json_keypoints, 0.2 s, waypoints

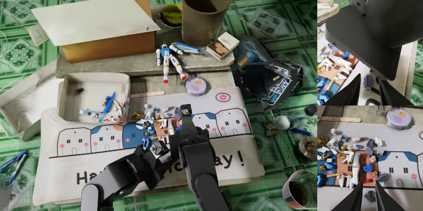R 549 -14 48, 63 10 -77, 17 -99 2, 20. L 482 27 49, 47 -73 -49, -84 -55 1, 30. Camera 250 55 787, 47 0 -88, 0 -100 0
{"right": {"points": [472.6, -25.1, 140.0, 545.4, 5.9, 47.6, 552.1, -33.1, 48.3]}, "left": {"points": [425.0, 114.4, 107.9, 461.1, 12.9, 49.5, 502.7, 40.3, 48.9]}}

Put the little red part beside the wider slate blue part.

{"right": {"points": [475.1, -21.9, 134.2, 547.4, 9.8, 41.8, 554.1, -29.0, 42.1]}, "left": {"points": [427.2, 119.5, 97.5, 462.8, 18.8, 37.3, 504.9, 46.4, 37.1]}}
